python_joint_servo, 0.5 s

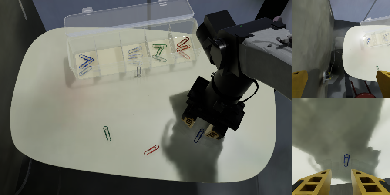R joints 19 99 57 -57 -14 47, 222 -108 37, -22 19 -96, -49 -87 -6, 26. L joints 13 76 98 -85 6 11, 268 277 319, 48 1 -88, 1 -100 0, 94. Camera 11 9 704, 37 -1 -93, 2 -100 2
right.servo_j([0.332, 1.727, 1.002, -0.998, -0.245, 0.817])
right.gripper.move(0.026)
left.servo_j([0.232, 1.324, 1.715, -1.475, 0.104, 0.199])
left.gripper.move(0.094)

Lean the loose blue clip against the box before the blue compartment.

right.servo_j([0.331, 1.793, 1.019, -1.003, -0.248, 0.827])
